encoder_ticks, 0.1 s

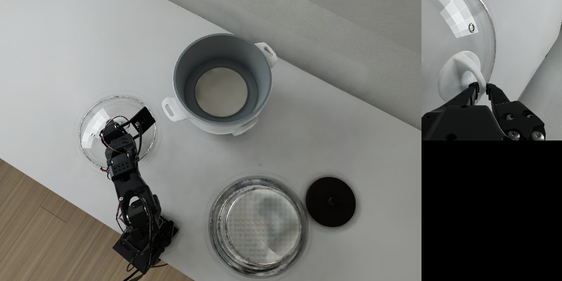R joints -64 -31 57 8 12, 117 225 89, 35 70 -62, 13 62 78, 6. Camera 65 -112 891, 19 15 -97, 61 -79 0
1324,1693,2693,2134,2180,6

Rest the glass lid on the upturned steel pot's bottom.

1326,1673,2686,2125,2179,0
